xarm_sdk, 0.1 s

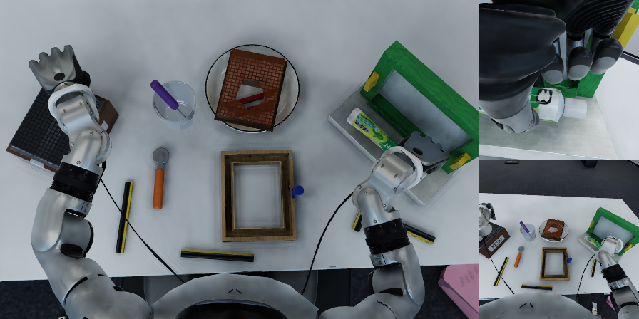R 306 -298 47, 2 2 -100, -69 72 0, 26, tips 6 -74 136, 5 -113 136, 13 -74 87, 27 -78 83, 40 -81 75. L 424 294 123, 29 4 -95, 82 50 27, 15, tips -2 80 131, -5 109 131, 5 79 82, 19 82 79, 34 82 75. Camera 61 -6 947, 25 1 -97, 4 -100 0
right.set_servo_cartesian([306.3, -297.8, 46.6, 179.9, 1.6, -136.5])
right.set_gripper_position(263)
right.move_thumb(6.4, -74.0, 136.1)
right.move_index(4.6, -112.9, 135.8)
right.move_middle(13.1, -74.0, 87.2)
right.move_ring(26.8, -78.0, 82.6)
right.move_little(39.8, -80.9, 74.6)
left.set_servo_cartesian([423.9, 294.5, 122.5, 164.0, 6.5, 119.8])
left.set_gripper_position(149)
left.move_thumb(-2.3, 80.5, 131.1)
left.move_index(-4.8, 109.2, 130.7)
left.move_middle(5.0, 78.8, 82.1)
left.move_ring(19.4, 82.4, 79.2)
left.move_little(33.9, 82.5, 75.2)

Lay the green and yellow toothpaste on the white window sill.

right.set_servo_cartesian([309.6, -298.0, 37.0, 179.7, 2.2, -137.1])
right.set_gripper_position(124)
right.move_thumb(6.3, -73.7, 136.2)
right.move_index(4.6, -113.0, 135.9)
left.set_servo_cartesian([419.3, 303.0, 125.5, 163.5, 11.4, 140.8])
left.set_gripper_position(315)
left.move_thumb(-3.8, 76.1, 133.0)
left.move_index(-5.7, 114.6, 132.2)
